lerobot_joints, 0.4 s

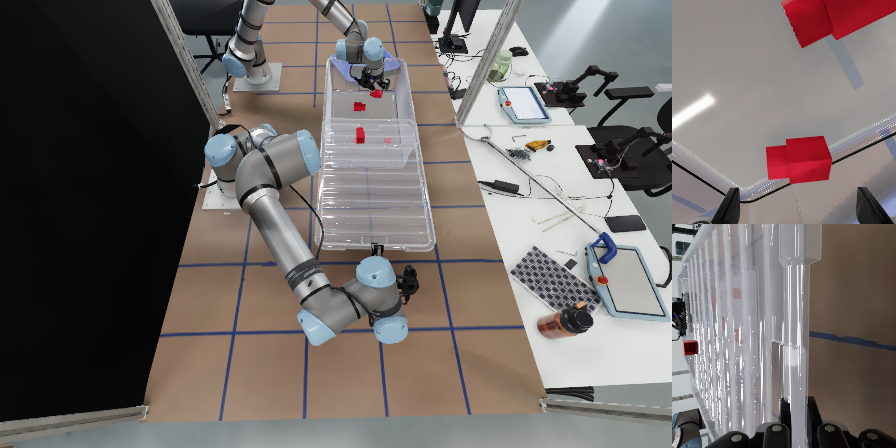R joints 32 -35 38 -37 -62 -72, 535 -747 179, 3 87 -49, -2 -49 -87, 13. L joints -108 -122 -93 -52 120 108, 625 176 83, 17 45 -88, -83 55 12, 78. Camera 411 -1118 995, 0 49 -87, 100 -1 0
{"right_j1.pos": 31.9, "right_j2.pos": -35.1, "right_j3.pos": 37.9, "right_j4.pos": -37.1, "right_j5.pos": -62.1, "right_j6.pos": -72.3, "right_grip.pos": 15, "left_j1.pos": -108.1, "left_j2.pos": -121.7, "left_j3.pos": -93.2, "left_j4.pos": -52.2, "left_j5.pos": 120.1, "left_j6.pos": 108.1, "left_grip.pos": 89}

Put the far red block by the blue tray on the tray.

{"right_j1.pos": 31.9, "right_j2.pos": -35.1, "right_j3.pos": 37.9, "right_j4.pos": -37.1, "right_j5.pos": -62.1, "right_j6.pos": -72.3, "right_grip.pos": 0, "left_j1.pos": -106.9, "left_j2.pos": -123.4, "left_j3.pos": -94.6, "left_j4.pos": -48.5, "left_j5.pos": 120.1, "left_j6.pos": 109.4, "left_grip.pos": 89}
